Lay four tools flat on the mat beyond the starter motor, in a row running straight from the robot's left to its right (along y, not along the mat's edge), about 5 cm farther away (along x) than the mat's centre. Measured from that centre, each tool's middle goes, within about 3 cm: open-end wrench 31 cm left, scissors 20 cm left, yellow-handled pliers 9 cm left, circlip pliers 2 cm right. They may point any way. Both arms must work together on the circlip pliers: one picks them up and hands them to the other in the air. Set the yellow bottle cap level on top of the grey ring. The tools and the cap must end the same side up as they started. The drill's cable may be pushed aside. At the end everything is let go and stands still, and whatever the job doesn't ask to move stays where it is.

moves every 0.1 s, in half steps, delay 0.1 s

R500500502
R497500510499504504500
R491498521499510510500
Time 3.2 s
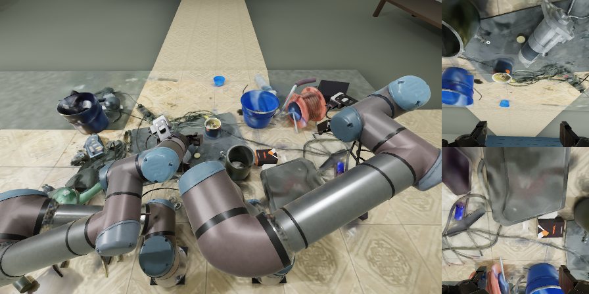C551 R606636373501588547400501500087 L467638374500555584400501500088

R485498536498516518500
R479496552497524524500
R471496565494530529500
R461498577491534535500
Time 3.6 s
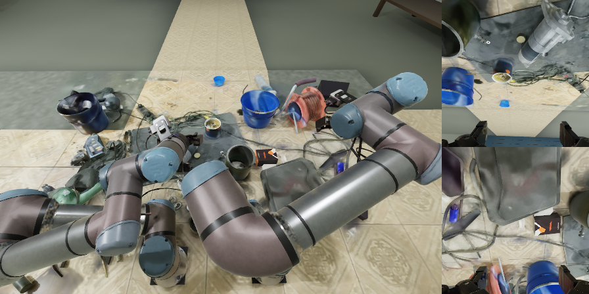C551 R604636378497589546400493507087 L467638374500555584400501500088

R454500587489538539500
R447502594486542541500
R440504599484544540500
R434506602482546540500
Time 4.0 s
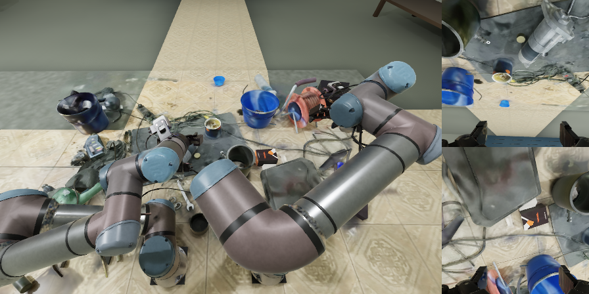C551 R599636387491590543404480521087 L467638374500555584400501500088

R429510603480546540500
R426512601481544538500
R427514595479542534500
R428514585480538530500
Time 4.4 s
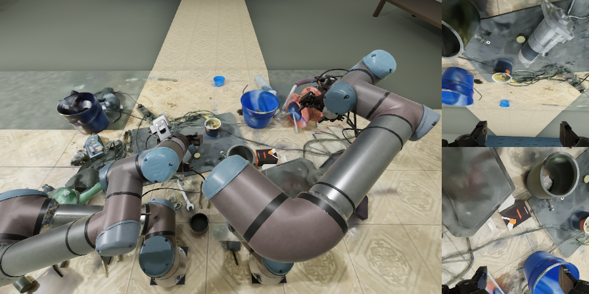C551 R591637399484591539415467541087 L467638374500555584400501500088

R435514574482532526500
R444512559485526520500
R458508543488520515500
R472504528493512509500
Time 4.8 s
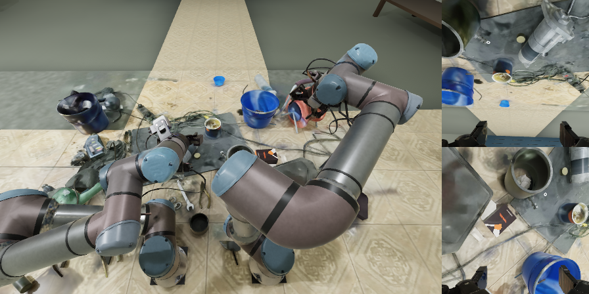C551 R583639409478591534427461556087 L467638374500555584400501500088

R484502516495508505500
R493500509
R495500503
hold
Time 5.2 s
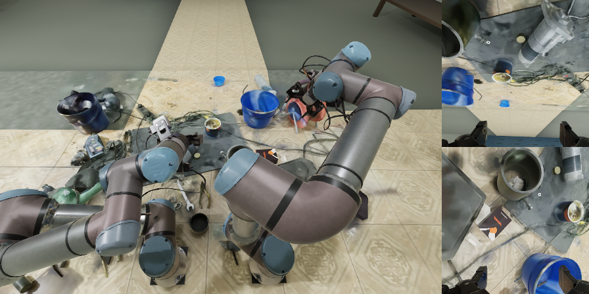C551 R581639411477592533429461559087 L467638374500555584400501500088

hold
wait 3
L508514499498500500500
L529550494490498501500
L558608488478496499500
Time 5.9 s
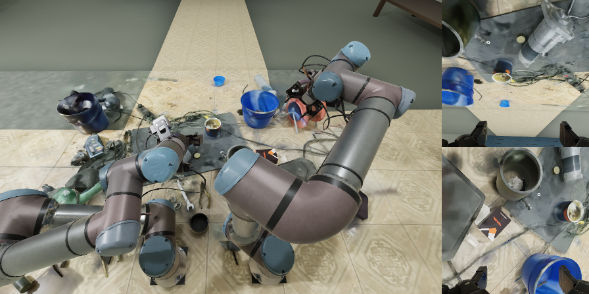C551 R581639411477592533430461559087 L467639373500555584400501500088

L586676479466494499500
L599742467454490498500
L579706470462492499500
L572742459454488498500
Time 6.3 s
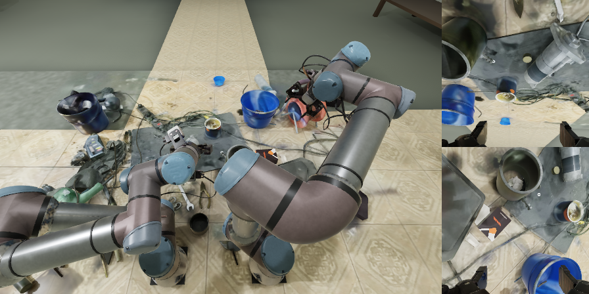C551 R581639411477592533430461559087 L478660371499567575400501497088

L556770445448486497500
L539720453458488498500
L523742438452486497500
L504744428452484497500
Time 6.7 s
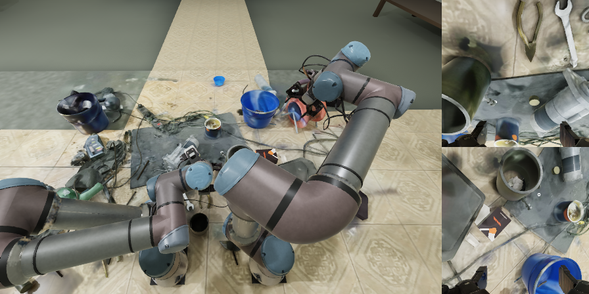C551 R581639411477592533430461559087 L484686366496578562400501492088

L487744417450482497500
L477720416454482498500
L473670430464484497500
L478610451476488499500
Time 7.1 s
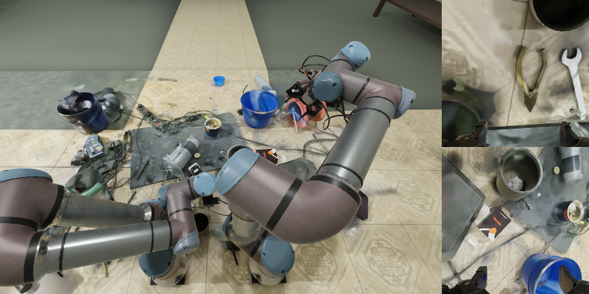C551 R581639411477592533430461559087 L483717356493590543401500485088

L486564470486492500500
L492532485492496499500
L495516493
L496508497
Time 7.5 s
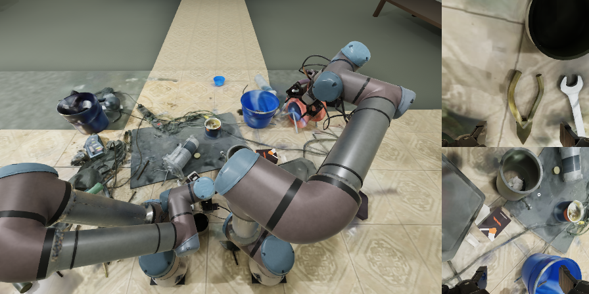C551 R581639411477592533430461559087 L482724352492592538402499482088

L498504498
hold
hold
hold
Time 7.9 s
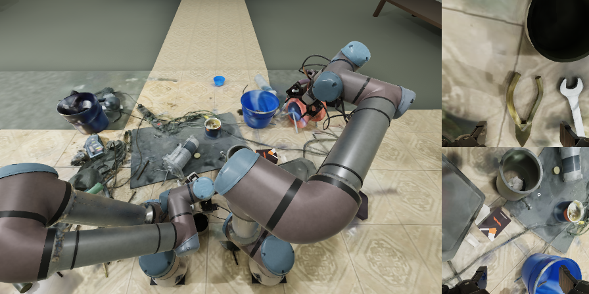C551 R581639411477592533430461559087 L482725352493593537402499481088

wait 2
L500502502498500502500
L499508508494502503500
L498516518485506504500
L498528530477510503500
L496542544469512502500
L492554557466516497500
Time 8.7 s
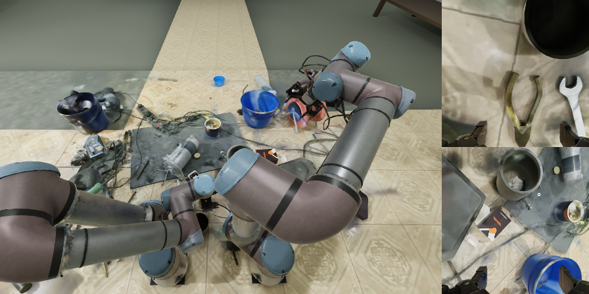C551 R581639411477592533430461559087 L481727354492594532401497484088

L489564569465516493500
L484568573469516490500
L480566570473516488500
L482554558481512489500
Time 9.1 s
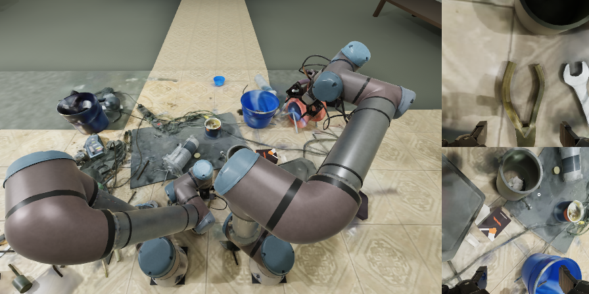C551 R581639411477592533430461559087 L480734361495598519401496490088

L486538541489508492500
L493522525493506495500
L496512514
L499504508
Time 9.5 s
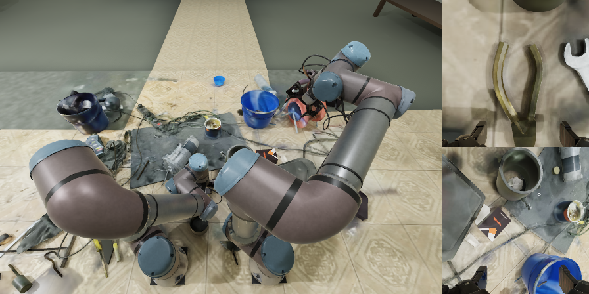C551 R581639411477592533430461559087 L478739366499599512400499495088

L499502504
hold
hold
L502500502502500500468
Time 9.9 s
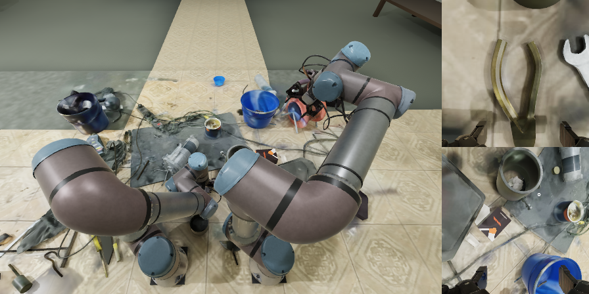C551 R581639411477592533430461559087 L478740367499599512400500496088

L502498500502498500468
L500498500502498500468
hold
L500500498500500500478
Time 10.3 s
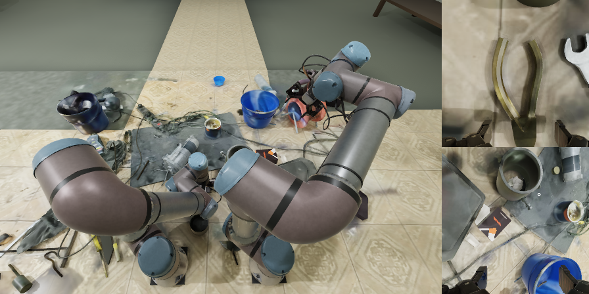C551 R581639411477592533430461559087 L478740367499599512400500495070

L498500498500500500493
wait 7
L500502500
hold
L500502502
L500504500
L500504500
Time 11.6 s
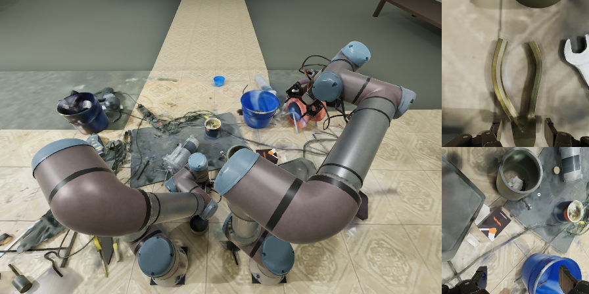C551 R581639411477592533430461559087 L478740367499599512400500495056

hold
L500504500
hold
L500504500
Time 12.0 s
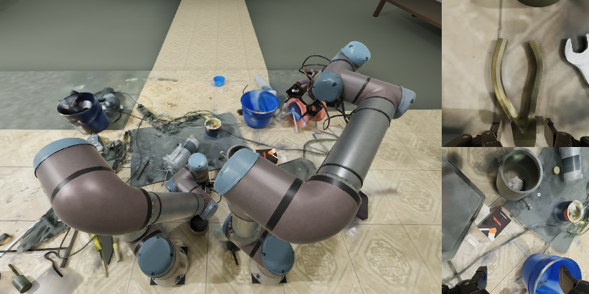C551 R581639411477592533430461559087 L478740367499599512400500495056

hold
hold
L500502500
L500502500
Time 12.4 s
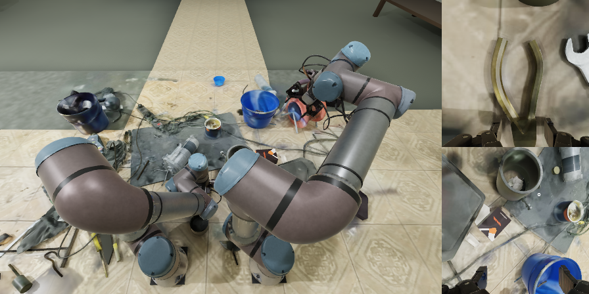C551 R581639411477592533430461559087 L478741367499599512400500495056

L500502500
L500504500
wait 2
L500504500
hold
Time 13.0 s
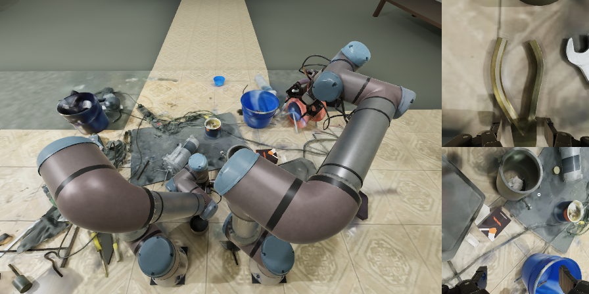C551 R581639411477592533430461559087 L478741367499599512400500495056

hold
L500504500
L500500500
hold
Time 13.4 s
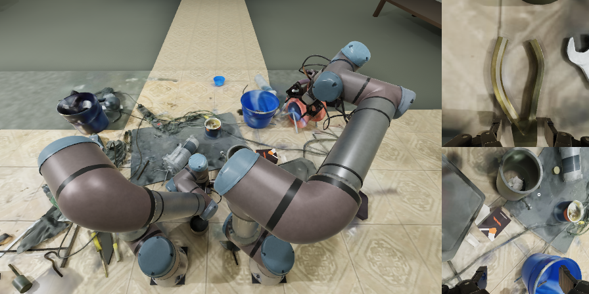C551 R581639411477592533430461559087 L478741367499599513400500495056

L500498500
L500496500
hold
hold
L500494500
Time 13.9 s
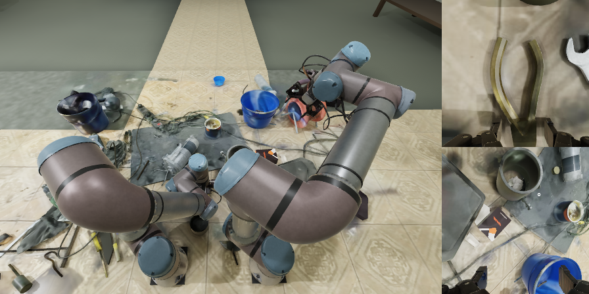C551 R581639411477592533430461559087 L478741367499599512400500495056

L502490500
L500490500
L500492500
L500496500
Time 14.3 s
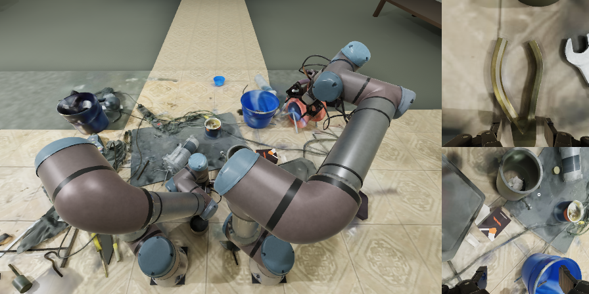C551 R581639411477592533430461559087 L478741367499599512400500495056

hold
hold
hold
L500500500500500500460
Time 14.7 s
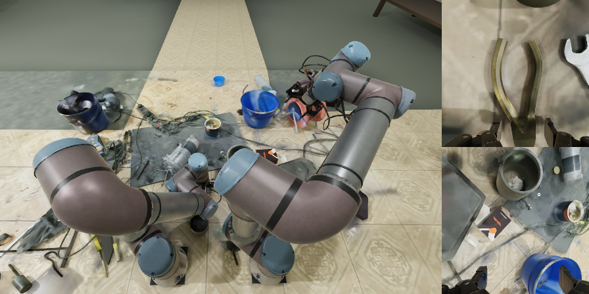C551 R581639411477592533430461559087 L478740367499599512400500495056

L500500500500500500460
L500500500500500500460
hold
L500500500500500500460
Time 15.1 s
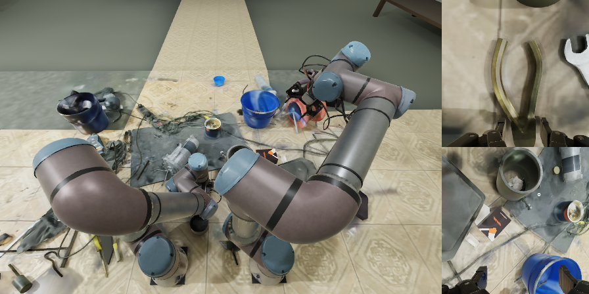C551 R581639411477592533430461559087 L478740367499599512400500495032

L500500500500500500469
L500500500500500500469
L500500500500500500469
hold
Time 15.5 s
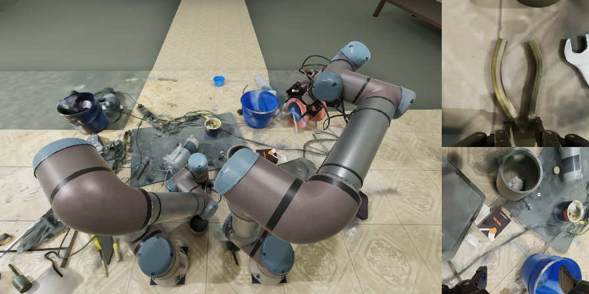C551 R581639411477592533430461559087 L478740367499599512400500495032

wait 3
L500488502
L500476502
L494452511498492500490
L491434519498486498490
L481412534496470497490
L475396547495458495490
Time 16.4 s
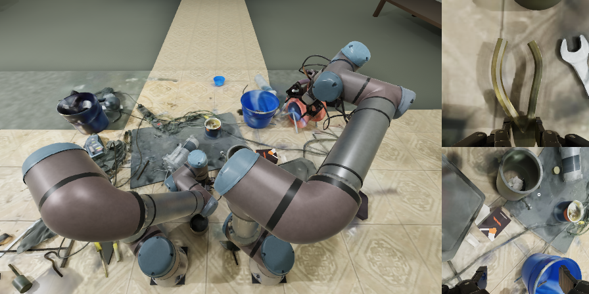C551 R581639411477592533430461559087 L477734368499599512400500491032

L468386560494448497490
L460382569492442497490
L457382577492438497490
L453382580492438497490
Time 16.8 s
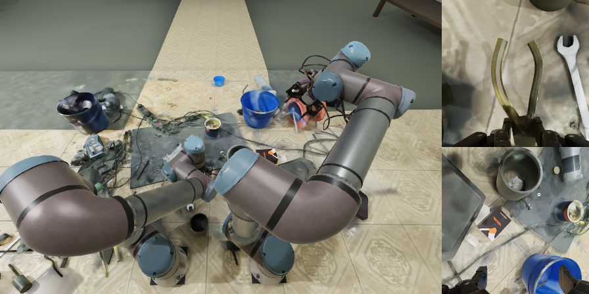C551 R581639411477592533430461559087 L474722375498600509404501473032

L452384584492436497490
L450386586494436497490
L449390590494436499490
L449392592494436499490
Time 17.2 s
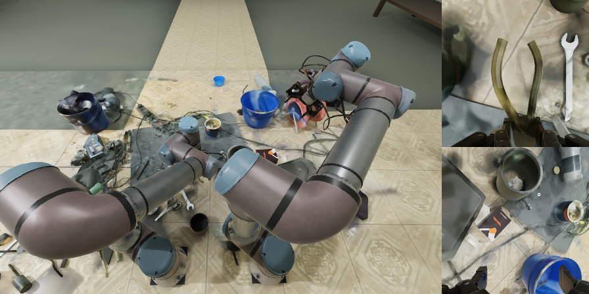C551 R581639411477592533430461559087 L469708385498600506414501449032

L447396594494436501490
L447396594494436501490
L447398596494436501490
L447400596494436501490
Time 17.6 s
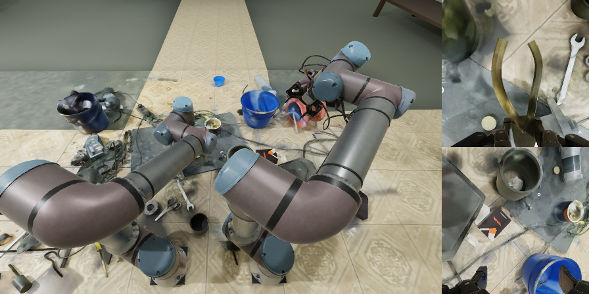C551 R581639411477592533430461559087 L462694398496600502433499425032

L446400598494436501490
L446402598494436503490
L446402598494436503490
L444402597494436503490
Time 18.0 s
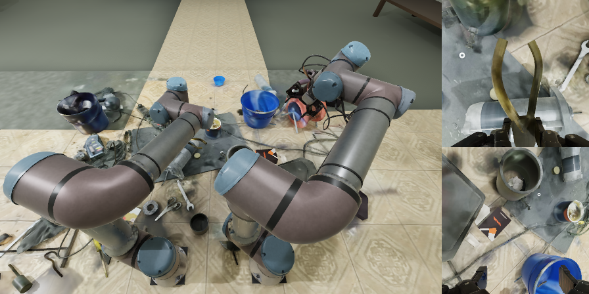C551 R581639411477592533430461559087 L456683408496600499453497412032

L457428575495452503490
L471452551496468501490
L482474528498482502490
L490488515498490502490
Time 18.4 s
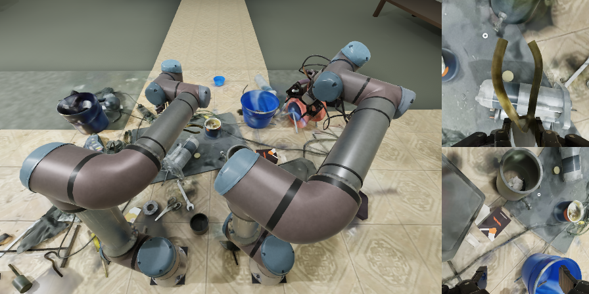C551 R581639411477592533430461559087 L451673418495600496473495404032

L495496507
L497498504
hold
hold
